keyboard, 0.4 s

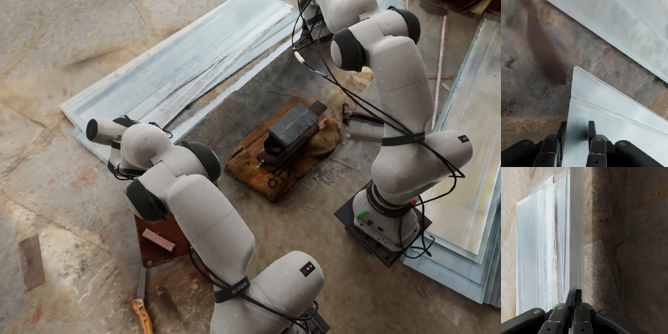R 245 1009 1182, -34 76 55, 54 64 -55, 5. L -345 1126 692, 41 83 39, 7 -45 89, 27. Camera 1221, 1 89 46, 100 -1 0

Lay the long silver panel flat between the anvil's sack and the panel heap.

R> a1 f19 x5 L> f22 x23
